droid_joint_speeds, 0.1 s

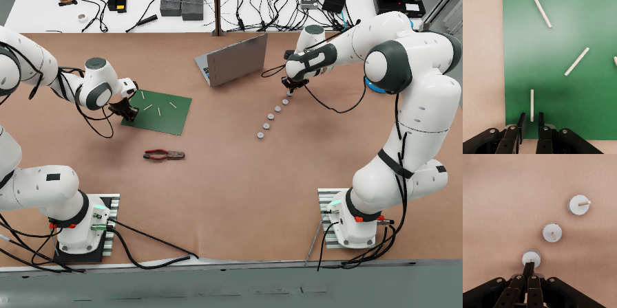R joints 9 29 8 -117 -5 146 20, 567 -355 41, -1 0 -100, 0 -100 0, 3. L joints 9 18 -19 -145 17 160 -15, 434 412 16, -1 -1 -100, -21 -98 1, 21. Camera -222 -25 1076, 40 -3 -91, -3 -100 2

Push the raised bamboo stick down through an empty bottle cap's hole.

[0.00, 0.01, 0.00, 0.00, 0.00, 0.01, 0.00, 1.00, 0.00, 0.00, 0.00, 0.00, 0.00, 0.00, 0.00, 0.77]
